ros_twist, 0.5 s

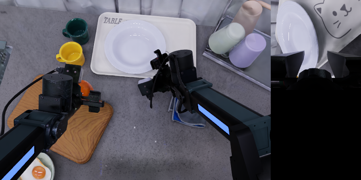R 566 -85 59, 60 34 -72, -63 -35 -70, 46. L 469 153 118, 56 -12 -82, 19 98 -1, 70. Camera 248 2 761, 33 -2 -94, -5 -100 0

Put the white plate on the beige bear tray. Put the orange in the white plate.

right_twist: {linear: {x: -0.087, y: -0.172, z: 0.133}, angular: {x: -0.01, y: -0.01, z: 0.01}}
right_gripper: {position: 0.078}
left_twist: {linear: {x: 0.174, y: -0.180, z: -0.029}, angular: {x: -0.06, y: -0.28, z: -0.24}}
left_gripper: {position: 0.030}
